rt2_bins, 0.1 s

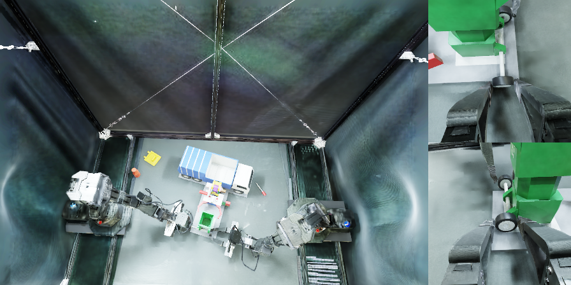R -77 -16 27, 24 94 -23, 97 -25 0, 26. L -42 95 26, -18 -68 -71, -97 25 1, 28. Camera -218 11 1257, 44 -2 -90, 3 -100 3

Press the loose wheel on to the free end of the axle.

0 128 128 128 128 128 128 181 128 126 128 128 128 128 255
